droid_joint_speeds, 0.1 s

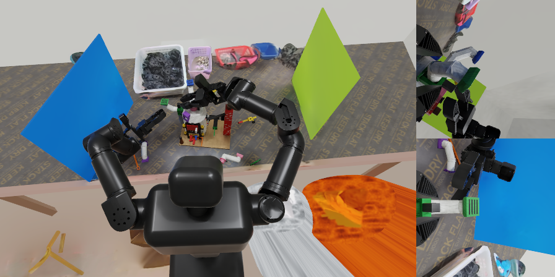R joints 76 -151 -75 -80 -83 16 35, 566 82 251, 13 86 -49, 99 -14 0, 25. L joints -111 28 -175 -98 -171 -48 -91, 551 192 192, 55 -80 26, -74 -32 59, 41. Camera -167 -34 1178, 49 0 -87, -3 -100 -1

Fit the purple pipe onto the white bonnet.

[-0.03, 0.06, 0.00, -0.04, 0.00, 0.01, 0.03, 0.73, 0.00, 0.00, 0.00, 0.00, 0.00, 0.00, 0.00, 0.56]
